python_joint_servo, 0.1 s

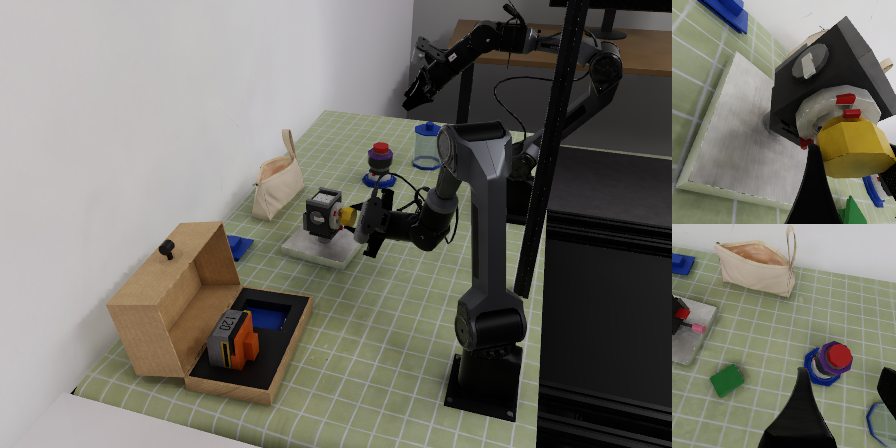R joints 0 55 -51 1 48 -11, 269 -299 261, 70 3 -71, 14 -99 9, 53. L joints -59 110 -37 -38 -55 -38, 315 4 94, 89 -39 -23, -9 -64 76, 40. Camera 0 1059 745, 27 -81 -52, -95 -32 0
right.servo_j([-0.003, 0.957, -0.894, 0.009, 0.836, -0.191])
right.gripper.move(0.053)
left.servo_j([-1.024, 1.923, -0.654, -0.656, -0.962, -0.659])
left.gripper.move(0.040)

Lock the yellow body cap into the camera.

right.gripper.move(0.054)
left.servo_j([-1.024, 1.929, -0.662, -0.660, -0.947, -0.651])
left.gripper.move(0.000)
